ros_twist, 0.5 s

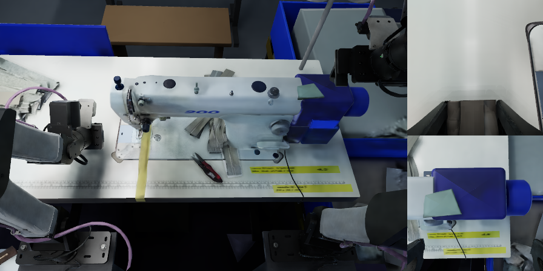R 276 -337 318, 47 -2 -88, -1 -100 2, 90. L 320 283 28, 66 0 -75, 0 -100 0, 39. Camera -134 -1 758, 52 -4 -85, -2 -100 4

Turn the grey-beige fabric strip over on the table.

right_twist: {linear: {x: 0.000, y: 0.000, z: 0.000}, angular: {x: 0.00, y: 0.00, z: 0.00}}
right_gripper: {position: 0.090}
left_twist: {linear: {x: 0.004, y: 0.000, z: 0.006}, angular: {x: 0.00, y: -0.02, z: 0.00}}
left_gripper: {position: 0.035}
